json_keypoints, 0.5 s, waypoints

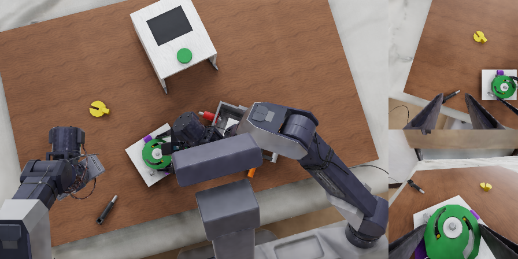R 285 88 75, 17 69 -70, 97 -22 1, 80. L 265 273 189, 2 0 -100, 30 -95 1, 36. Camera 136 39 1342, 15 -4 -99, -28 -96 0
{"right": {"points": [265.2, 4.5, 158.6, 236.5, 99.0, 74.0, 333.8, 76.7, 75.1]}, "left": {"points": [262.8, 272.7, 309.2, 273.8, 246.1, 189.4, 257.1, 299.3, 189.0]}}

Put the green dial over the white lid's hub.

{"right": {"points": [265.3, 3.9, 151.7, 256.0, 94.0, 67.4, 314.4, 80.4, 67.8]}, "left": {"points": [262.8, 272.7, 309.1, 273.9, 246.0, 189.3, 257.1, 299.4, 188.9]}}
